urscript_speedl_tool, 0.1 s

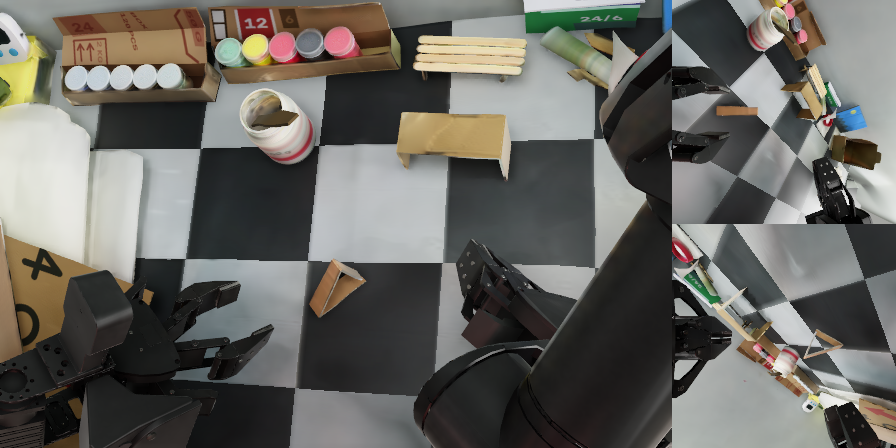R -99 713 171, -47 46 76, -65 -76 5, 0. L -315 735 142, 62 65 44, 58 0 -81, 44. Camera 852, -28 92 28, 96 29 0

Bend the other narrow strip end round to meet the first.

halt
